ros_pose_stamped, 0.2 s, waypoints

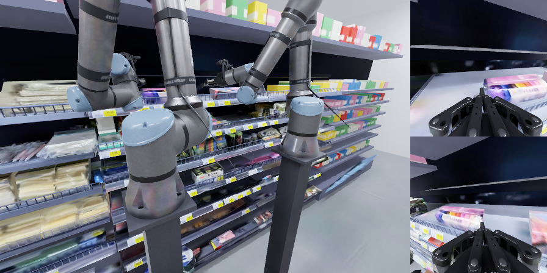R 529 -130 705, 88 41 -23, 39 -91 -11, 0. L 572 250 706, 92 -29 -25, -28 -96 7, 0. Camera -396 392 732, 82 -47 -31, -50 -87 0
right_pose: {position: {x: 0.5288, y: -0.1303, z: 0.7047}, orientation: {x: -0.776, y: -0.125, z: -0.596, w: 0.165}}
right_gripper: {position: 0.0000}
left_pose: {position: {x: 0.5723, y: 0.2503, z: 0.7055}, orientation: {x: 0.786, y: -0.091, z: 0.601, w: 0.116}}
left_gripper: {position: 0.0001}

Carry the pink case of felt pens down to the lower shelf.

right_pose: {position: {x: 0.5806, y: -0.1269, z: 0.6773}, orientation: {x: -0.775, y: -0.124, z: -0.597, w: 0.165}}
left_pose: {position: {x: 0.6242, y: 0.2462, z: 0.6780}, orientation: {x: 0.786, y: -0.092, z: 0.601, w: 0.116}}
left_gripper: {position: 0.0004}
